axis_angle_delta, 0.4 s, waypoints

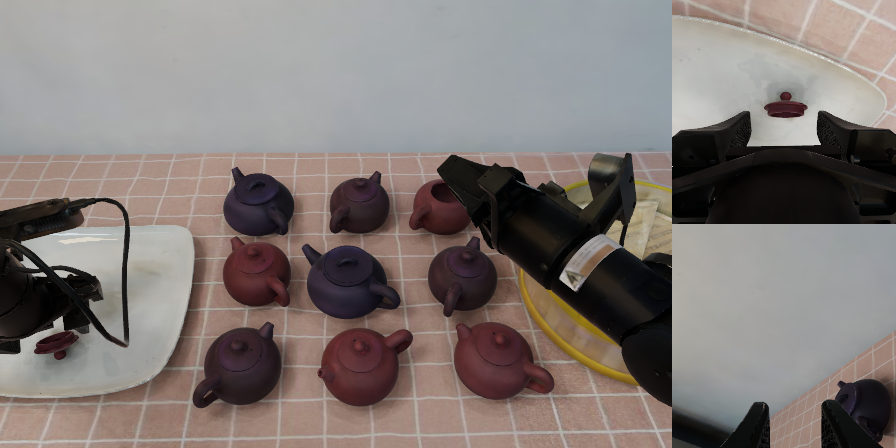R 394 -77 214, 84 54 -6, 23 -45 -86, 21. L 339 342 53, 27 10 -96, -34 94 0, 62. Camera 17 33 554, 69 1 -73, 0 -100 -1

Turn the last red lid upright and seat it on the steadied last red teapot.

right position: 0.0 0.0 0.0; rotation: -0.95 -0.29 0.08 0.1; gripper: 2.0
left position: 0.3 0.2 -2.9; rotation: 0.02 0.37 -0.93 1.2; gripper: 5.7
